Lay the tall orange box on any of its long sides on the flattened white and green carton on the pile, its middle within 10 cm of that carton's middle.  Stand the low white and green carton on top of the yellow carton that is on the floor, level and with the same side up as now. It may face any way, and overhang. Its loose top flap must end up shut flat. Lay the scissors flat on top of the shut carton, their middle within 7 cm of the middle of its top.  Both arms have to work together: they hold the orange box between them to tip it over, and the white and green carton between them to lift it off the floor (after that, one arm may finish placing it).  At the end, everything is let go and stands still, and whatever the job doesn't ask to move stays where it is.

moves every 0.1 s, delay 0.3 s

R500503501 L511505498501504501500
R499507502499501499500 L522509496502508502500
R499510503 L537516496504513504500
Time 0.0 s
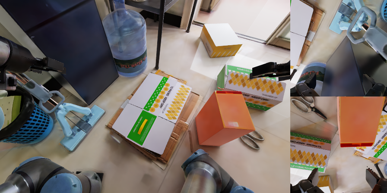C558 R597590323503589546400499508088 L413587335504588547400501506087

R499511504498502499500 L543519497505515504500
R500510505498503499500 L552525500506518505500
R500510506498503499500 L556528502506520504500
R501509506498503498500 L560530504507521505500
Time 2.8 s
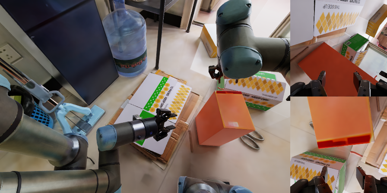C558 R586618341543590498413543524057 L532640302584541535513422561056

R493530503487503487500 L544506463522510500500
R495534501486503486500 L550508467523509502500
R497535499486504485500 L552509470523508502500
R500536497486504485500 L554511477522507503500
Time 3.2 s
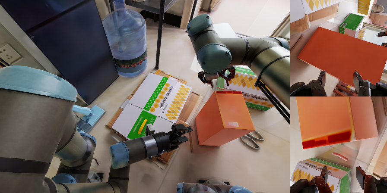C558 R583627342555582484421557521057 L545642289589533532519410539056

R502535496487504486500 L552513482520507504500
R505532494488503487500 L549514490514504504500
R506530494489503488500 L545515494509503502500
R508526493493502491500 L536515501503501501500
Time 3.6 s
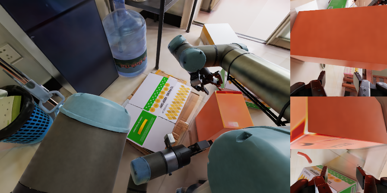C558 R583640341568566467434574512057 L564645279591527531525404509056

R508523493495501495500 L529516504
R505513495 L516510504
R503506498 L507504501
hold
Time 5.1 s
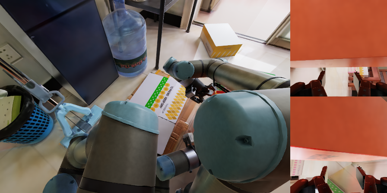C558 R586653333575549456447585503057 L582652283591526531528404498056

R499499495 L501499506
R499498496 L501499505
R499497497 L500498503
R499497497 L500497503
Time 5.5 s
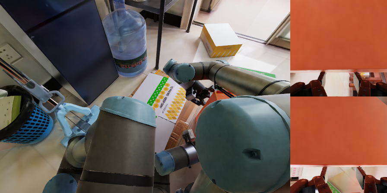C558 R586653330575549456447585503057 L582653286591527530529404497056

R499496497 L500495503
R499495497 L500495503
R499494498 L499494503
R498493498 L499493503
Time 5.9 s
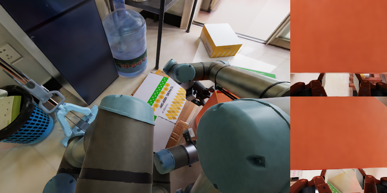C558 R586652329575549456447585504057 L583652286592527530529404497056

R498491499 L498491504
R497489499 L498489503
R497486500 L497487504
R496485500 L496485504
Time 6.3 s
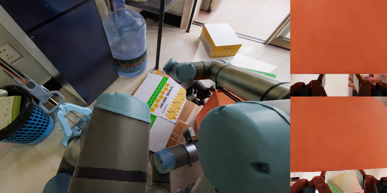C558 R585651329575549457447585503057 L582650286592527530529404497056

R497484501500501500500 L495484505500500499500
R497485501500502500500 L494485505500501500500
R498487501500503500500 L494487505500502500500
R498488500500504500500 L494489504500502500500
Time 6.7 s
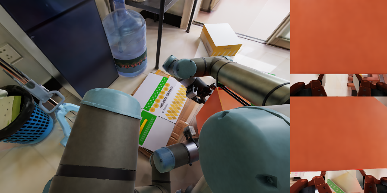C558 R585646329575549456447585504057 L582646287592527530529404497056

R499493500 L496493504
R499497499 L498497503
L499499503
L499499503
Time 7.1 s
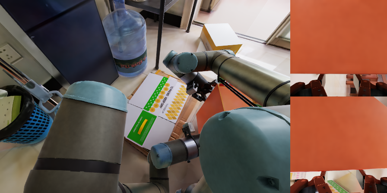C558 R584641330574549454447585505057 L580641287593527527529404497056

L499499503
L499500502
L500500502
L500500502
L500499503
L500500503
L500500503
L499500502
L499500502
R499496500500501501500 L497496504500501500500
R498493501500502501500 L495492505500502500500
R497489502500504503500 L493489506500503502500
R497488501501505503500 L492488506501503503500
R497487503501506505500 L489487508501505505500
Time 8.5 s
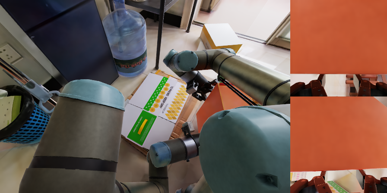C558 R584641330573549453447585506057 L579640288593527526529404496056

R496486503501507506500 L487486510501506506500
R495486505501508508500 L484486512501508507500
R495487505502509509500 L483486513502508508500
R495489506502509510500 L481488514503508509500
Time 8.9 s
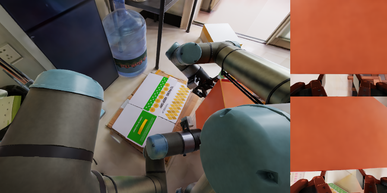C558 R583636331567554449443581511057 L575635290593532519534406493056

R495490506502510510500 L482489515503508509500
R494492506502509509500 L483491515503508508500
R494494506503509509500 L483493515504509508500
R494495506503509509500 L483494515504508508500
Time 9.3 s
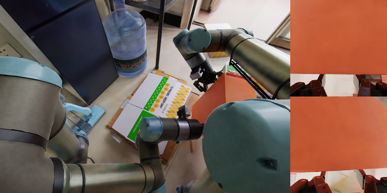C558 R581632334554563444436574520057 L569631293590542510543411486056

R494496506504509509500 L484495515504508509500
R494497506504509509500 L484496515504508508500
R494498506504509509500 L484497515505508508500
R493497506504509509500 L484497515505508507500
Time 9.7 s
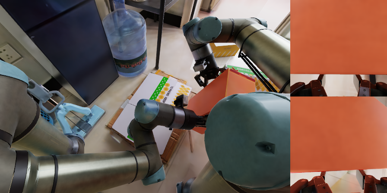C558 R580630336542569441431566530057 L563630297586551502550416478056

R493498506504509509500 L485497515505508508500
R493500505505509508500 L484499515505508508500
R493500505505509508500 L485499516506508508500
R493500505506509508500 L484500515506508507500
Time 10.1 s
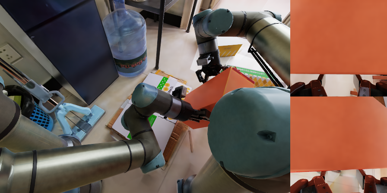C558 R578630339525577441428555542057 L557630302579561495556424467056

R493501505505509508500 L485500516506508507500
R492501505506509508500 L484500516506508507500
R492502504506508508500 L485501516506509507500
R492502504507508508500 L485501515507509506500
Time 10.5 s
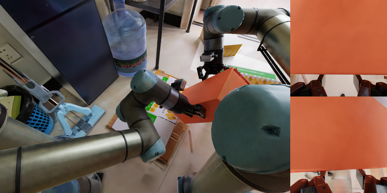C558 R576630341512582444429546553057 L551630307573568492559432457056

R492502504506509508500 L485502516507509506500
R491503504507509507500 L484502516508508506500
R491503504507510507500 L484502517508509507500
R490504504508510507500 L484503516508509507500
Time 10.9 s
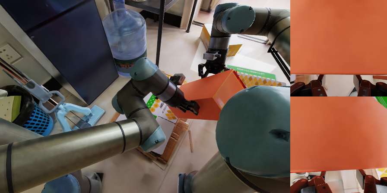C558 R574631344499587451431535563057 L545631312565575490559441445056

R490504504508510508500 L484503517508510507500
R489505503508510507500 L483504517509509506500
R489505503508510507500 L483504518510510505500
R488506503509511507500 L482505519510510505500
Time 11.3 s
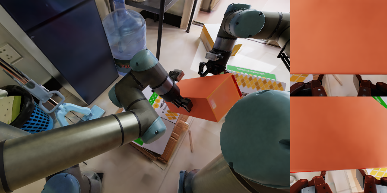C558 R571633346485591460437522574057 L539633317556582490557452433056

R487506503510511507500 L482505519510511506500
R486506503511512507500 L481506520511512506500
R486507503511512506500 L481506520512512506500
R484508502512513506500 L479507521513513505500
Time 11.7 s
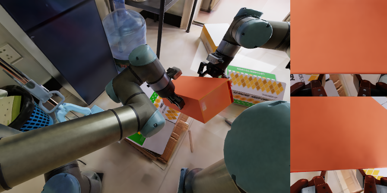C558 R568635347473592473446508584057 L532635323549587493551465421056

R483509502513513506500 L479507521513513505500
R480509501514514506500 L477509522514515504500
R480510501514515506500 L476510522514515504500
R478511499514516505500 L475511522515516503500
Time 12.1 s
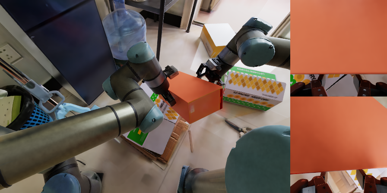C558 R562639348462592495462489592057 L523639331540592500538484409056

R477511498515516504500 L475511522515516503500
R475511497515516503500 L475512521515516502500
R474511496515516502500 L476512520515516502500
R473512494514516502500 L476513518514517500500
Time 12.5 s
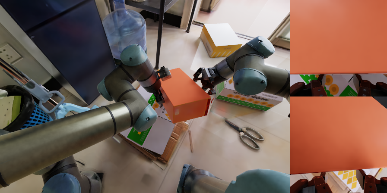C558 R556643348458589517479473594057 L515643338536593508522500402056

R472512492513516501500 L476512517513517500500
R471513491511516501500 L477513514510517499500
R471513489509516500500 L477514512509516499500
R470514487505515500500 L478516509504516499500
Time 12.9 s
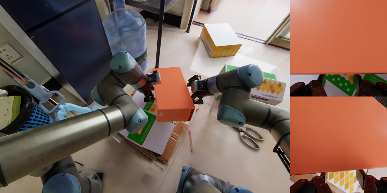C558 R547647347463583541499455589057 L505648346537591518501519402056

R470515486502515500500 L479516507502516499500
R473516486500513500500 L482517505499514499500
R476516487500512501500 L485517503500513499500
R482516491500507501500 L489517499499507499500
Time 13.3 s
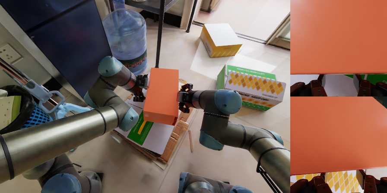C558 R536654342475579556518447583057 L494654350541589518479528406056

R486516494500503501500 L491517497500504500500
R492513497 L496514496
R494511498 L498513498
R496508500 L500510499
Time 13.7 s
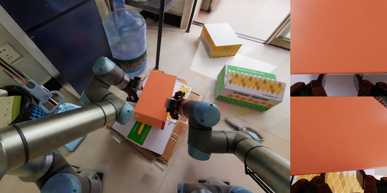C558 R530659338481579559528447580057 L489659351543589513469528409056

R497506500 L501508499
R498504500 L501505499
R499502500 L501504499
R500501500 L500503499
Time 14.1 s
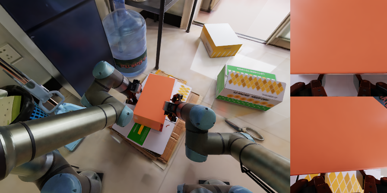C558 R529664338481579558528447580057 L488664351543589513469528409056

R500501500 L500503500
L500502500
hold
hold
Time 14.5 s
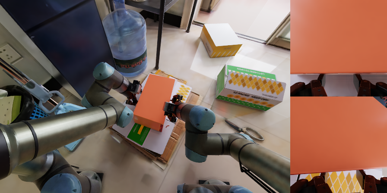C558 R529665337481579559528447580057 L488665351543589513469528409056

hold
R505496496 L494497501
R511493493 L488493502
R522490491498500498500 L485481505499499501500
R527490493495500496500 L487472508498497503500
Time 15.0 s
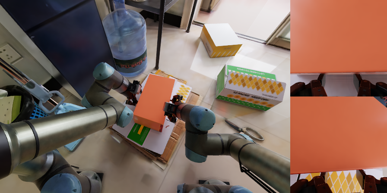C558 R529665337480579559528447580057 L488665351543589513469528409056

R542489495489500493500 L490461515496495506500
R554487497485501491500 L492456520494493508500
R565485499483501489500 L501454525494493509500
R567485501483500489500 L507458526494493509500
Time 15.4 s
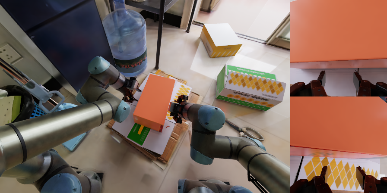C558 R537662334483582555526450583057 L483658352541590511470525408056

R569485503484499490507 L516463527495494508507
R570485504485499491507 L520467527495494508507
R570484505486499491510 L527472527496495507510
R570484507487499491500 L530475527496496507500
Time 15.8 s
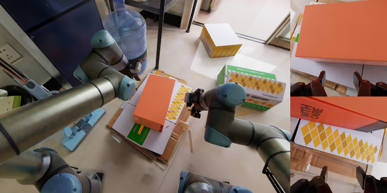C558 R559657334494593537520465592057 L484642361530595507475515404056

R569484508488499492508 L535479526497496506508
R569484508489500493505 L538481525497496506505
R569484508490499494508 L542486524498497505509
R570484509491499494500 L545487524498498504505
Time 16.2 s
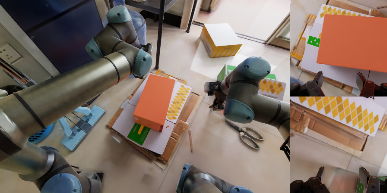C558 R585651336504598520516480597067 L494632371522598503480507402066

R570485510492498495508 L549491523499498504508
R569485510494499495505 L551493523500498504500
R569486510495499496508 L555498521501499503507
R569487511497499496500 L557500520
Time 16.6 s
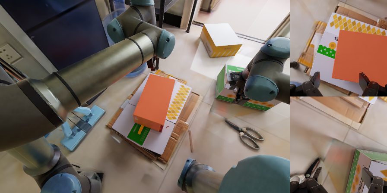C558 R613645340513599506513492599076 L512626381515599501484503401075

R570488512498498497506 L561504518503501500506
R569489512500498498500 L562506518504501500500
R569491512503498499500 L565511515505502499500
R567494512505498500500 L567513514506502498500
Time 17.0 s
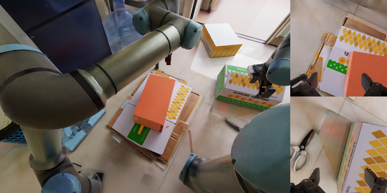C558 R635641344517599502512496599084 L531625387513599502485504401082

R566497512508498501500 L567518509507504496500
R563499512509498501500 L567520507509505495500
R559504511512498503500 L565525503510506494500
R557508511514497503500 L565528500512506493500
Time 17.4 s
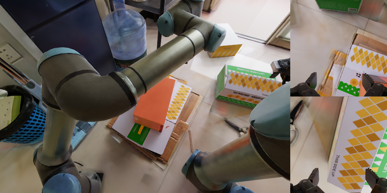C558 R660638349518598507509491599086 L555629393515599508482511402085

R552515509518498505500 L560533494513507491500
R548519509520498505500 L557537490514508490500
R539527506523498507500 L550541484516509489500
R533532505524498507500 L545543480517510488500
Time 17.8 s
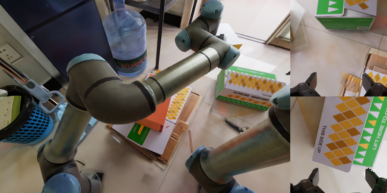C558 R682640353514596523506476597086 L579638393525595520476525406085

R523539503525498508500 L534544475518510487500
R518543502526499508500 L527543473517510487500
R509545500524499508500 L516541472516509488500
R504544500523499508500 L511538474515508489500
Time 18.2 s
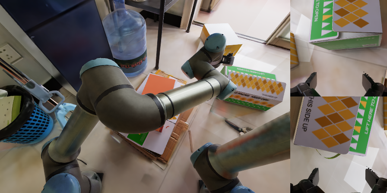C558 R696649356505586551507449586086 L598652387542584534471548417085

R498538501519499506500 L504532479513507490500
R496535501517500506500 L502528482511506491500
R495529502511500504500 L501523489507504494500
R495528504507500503500 L503523492505502497500
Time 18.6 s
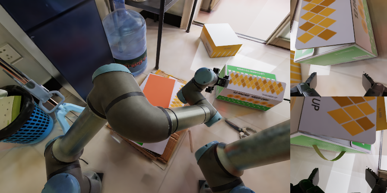C558 R699665356496566575512426566086 L604667377558568544472568432085

R497516503 L502514498
R498508501 L501507499
hold
hold
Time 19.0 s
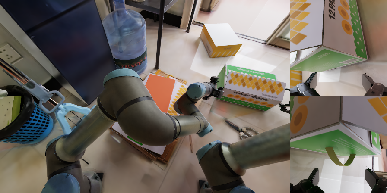C558 R698675357493555583516418555086 L605675373565560547474576440085

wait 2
R496501505 L505501498
R491502509500499500500 L510501495499499499500
R488502510 L513501494
R488502507500498500500 L511501495
R489501505 L509500496
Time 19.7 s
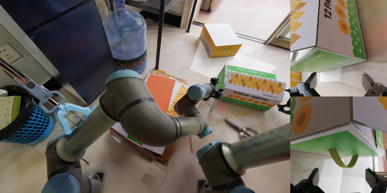C558 R696676358493554584516418555086 L607676372565560547474576440085

R490500505 L508500497
R492499503 L507499498
R494498502 L506499498
R497497501 L504498498
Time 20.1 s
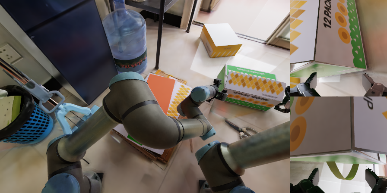C558 R692676361491555583515418555086 L610676371565559547475576440085

R498496502 L502498499
R498496502 L502496499
R498495502 L502495499
R498493503 L502492500
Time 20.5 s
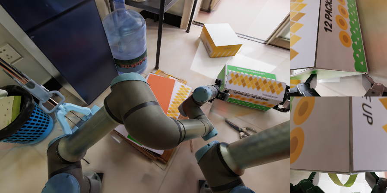C558 R690676362492555583515418555086 L612676370565559547475576440085

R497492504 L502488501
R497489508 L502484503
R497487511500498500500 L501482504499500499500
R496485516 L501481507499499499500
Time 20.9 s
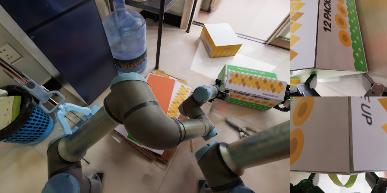C558 R690674362492555583515418555086 L612675371565560547474575439085

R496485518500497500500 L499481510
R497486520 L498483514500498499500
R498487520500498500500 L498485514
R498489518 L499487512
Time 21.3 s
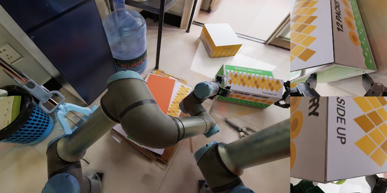C558 R689670366490555583514418556086 L612670373564560547475575438085

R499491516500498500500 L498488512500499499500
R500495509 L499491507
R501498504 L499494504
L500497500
